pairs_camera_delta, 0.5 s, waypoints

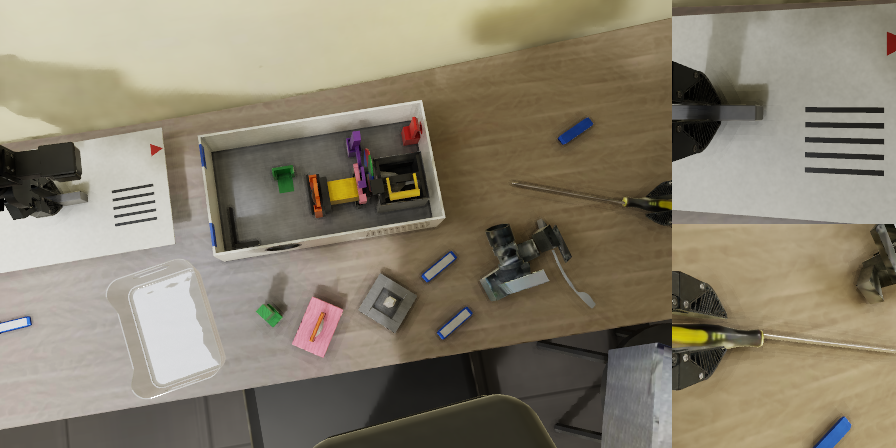R 544 -35 989, -43 12 90, 9 -98 17, 27. L -458 -38 937, 2 16 99, 16 97 -16, 14. Camera 990, 0 -17 -99

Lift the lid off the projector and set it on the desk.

R: position x=+3 y=+0 z=+1 rotation rx=+0.1 ry=+0.3 rz=+0.3 grip=-27 | L: position x=+2 y=+1 z=+22 rotation rx=+0.2 ry=+0.3 rz=+0.3 grip=-14
